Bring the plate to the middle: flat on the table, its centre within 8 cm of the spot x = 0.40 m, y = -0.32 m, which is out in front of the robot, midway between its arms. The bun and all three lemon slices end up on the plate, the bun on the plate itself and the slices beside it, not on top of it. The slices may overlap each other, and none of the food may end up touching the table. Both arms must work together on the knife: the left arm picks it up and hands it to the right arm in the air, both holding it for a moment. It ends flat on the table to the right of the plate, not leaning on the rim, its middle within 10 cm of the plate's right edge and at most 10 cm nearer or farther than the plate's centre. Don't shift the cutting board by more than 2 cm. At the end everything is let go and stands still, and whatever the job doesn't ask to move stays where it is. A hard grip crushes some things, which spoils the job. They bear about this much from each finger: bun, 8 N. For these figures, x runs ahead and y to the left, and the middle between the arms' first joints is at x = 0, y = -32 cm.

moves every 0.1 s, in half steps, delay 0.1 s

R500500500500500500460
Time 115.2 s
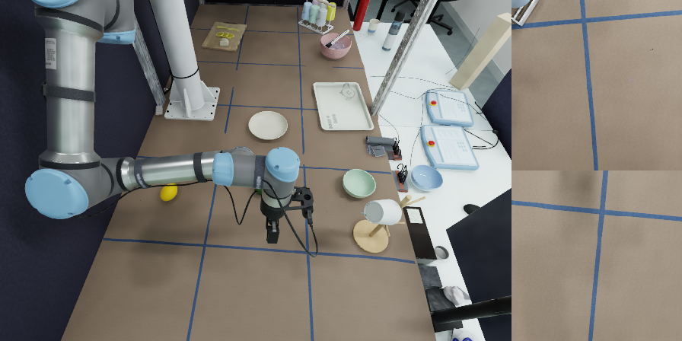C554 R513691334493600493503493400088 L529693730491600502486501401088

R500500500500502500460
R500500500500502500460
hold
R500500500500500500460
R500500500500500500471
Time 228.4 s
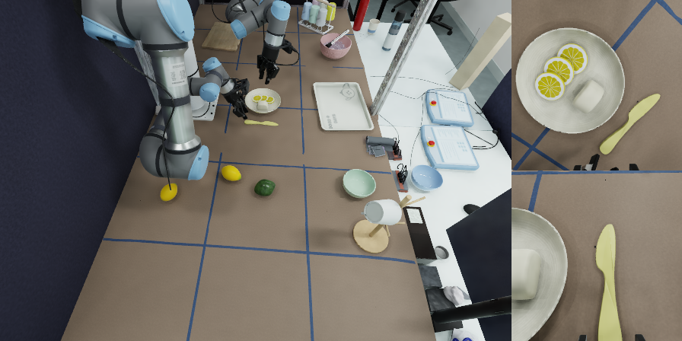C554 R489733504545589497493500400045 L511696523481597487559500419045

R498490498
R498490498
R498490498
R498490498
R498490498
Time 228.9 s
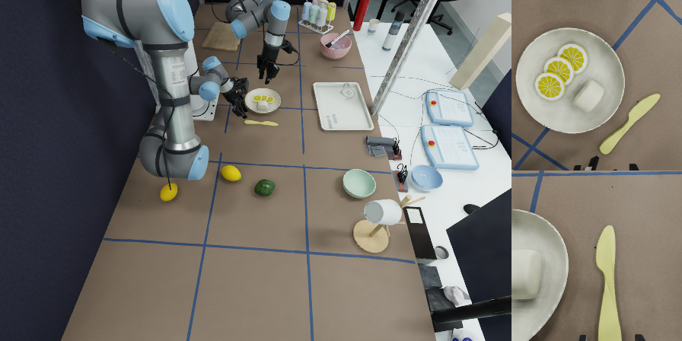C554 R489732504545589497493500400045 L511696523481597487559500419045

R496490496
R498492496
R498494496
R498496498
R500496498
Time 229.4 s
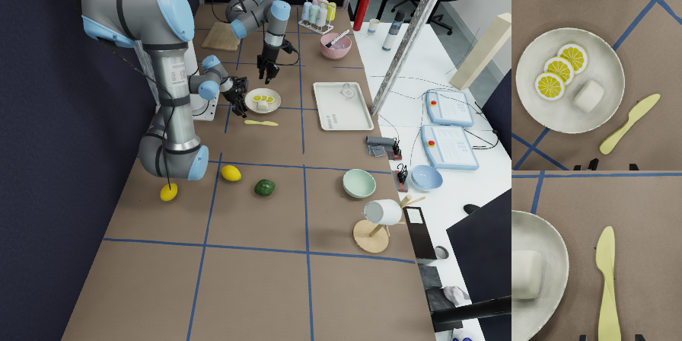C554 R488731504545589497493500400045 L511696523481597487559500419045

hold
hold
hold
hold
hold
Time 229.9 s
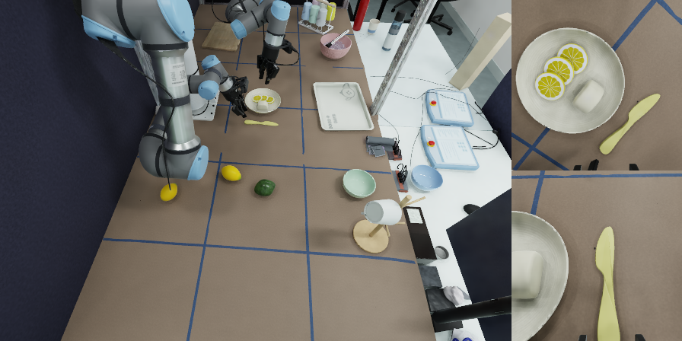C554 R488731504545589497493500400045 L511696523481597487559500419045

hold
hold
hold
hold
hold
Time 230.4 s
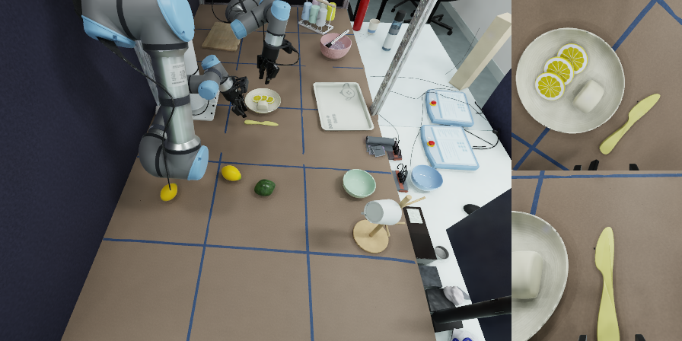C554 R488731504545589497493500400045 L511696523481597487559500419045

hold
hold
hold
hold
hold
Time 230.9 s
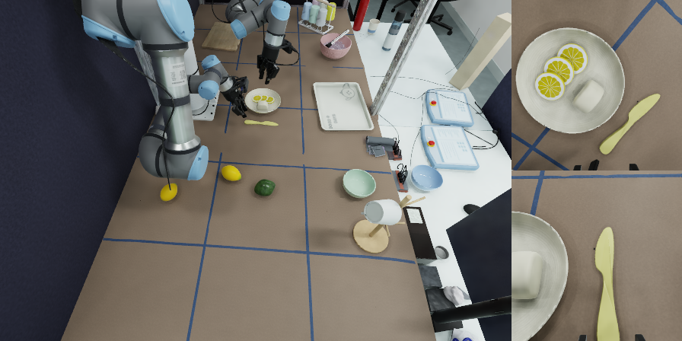C554 R488731504545589497493500400045 L511696523481597487559500419045

done
